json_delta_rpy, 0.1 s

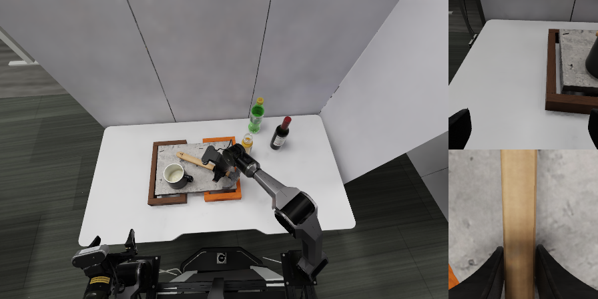R 366 4 114, 10 30 -95, 89 -45 -5, 24. L 107 335 238, 84 15 -53, 16 -99 -4, 99. Camera 66 -22 928, 44 -1 -90, -4 -100 -1

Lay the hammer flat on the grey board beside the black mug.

{"right": {"position": {"x": 4.9, "y": 8.3, "z": -5.3}, "rotation": {"roll": 0.6, "pitch": -0.5, "yaw": 1.6}, "grip": 0.13}}
